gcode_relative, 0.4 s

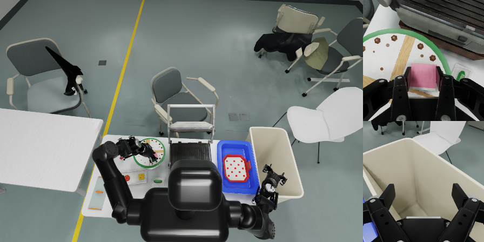R 374 -610 151, 72 -54 -44, -60 -80 -1, 87. L 392 208 174, 16 -33 -93, -90 -44 0, 42. Camera -135 25 1423, 55 2 -84, 7 -100 2

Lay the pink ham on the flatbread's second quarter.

T1 G91 G1 X0.0 Y0.0 Z0.0 A0.0 B0.0 C0.0 S87.4
T2 G91 G1 X-0.3 Y0.1 Z-9.3 A0.0 B0.0 C0.0 S0.0
